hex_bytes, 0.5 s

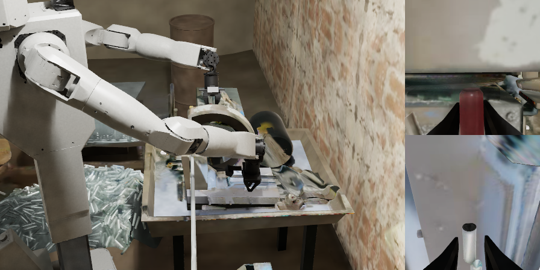R 191 1206 1667, -4 99 13, -3 -13 99, 27. L 38 943 1828, 2 93 -38, -100 0 -5, 24. Camera 1260, 0 50 87, 100 0 0

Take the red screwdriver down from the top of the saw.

8127EF8198077FC7F9B19800800800800800800DD2
